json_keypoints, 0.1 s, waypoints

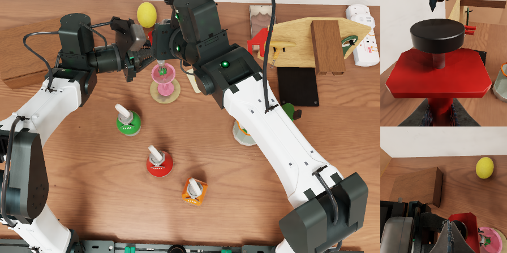R 452 48 298, 64 56 -52, 38 -83 -42, 0. L 457 55 210, 35 -91 -22, -93 -36 0, 16. Camera 47 -26 869, 32 1 -95, 3 -100 0
{"right": {"points": [374.4, -19.3, 360.1, 447.9, 56.2, 301.7, 455.5, 39.7, 293.4]}, "left": {"points": [415.1, 164.4, 236.3, 440.0, 48.5, 210.0, 473.7, 61.4, 210.0]}}

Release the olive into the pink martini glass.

{"right": {"points": [376.7, -17.8, 336.0, 447.7, 54.1, 270.5, 454.5, 37.1, 262.2]}, "left": {"points": [416.3, 162.7, 236.7, 446.9, 49.3, 210.3, 465.7, 56.1, 210.3]}}
